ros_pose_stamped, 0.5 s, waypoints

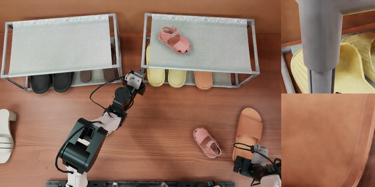R 103 -453 27, 17 -10 -98, -29 -96 4, 92. L 495 0 125, 87 -47 -14, -47 -88 0, 12. Camera 152 6 969, 28 0 -96, 1 -100 0
right_pose: {position: {x: 0.1030, y: -0.4532, z: 0.0274}, orientation: {x: 0.984, y: -0.145, z: 0.093, w: 0.036}}
right_gripper: {position: 0.0919}
left_pose: {position: {x: 0.4952, y: 0.0004, z: 0.1247}, orientation: {x: 0.732, y: -0.183, z: 0.637, w: 0.159}}
left_gripper: {position: 0.0116}

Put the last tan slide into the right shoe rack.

right_pose: {position: {x: 0.1083, y: -0.4420, z: 0.0151}, orientation: {x: 0.985, y: -0.148, z: 0.084, w: 0.013}}
right_gripper: {position: 0.0931}
left_pose: {position: {x: 0.4952, y: 0.0004, z: 0.1248}, orientation: {x: 0.732, y: -0.183, z: 0.637, w: 0.160}}
left_gripper: {position: 0.0000}
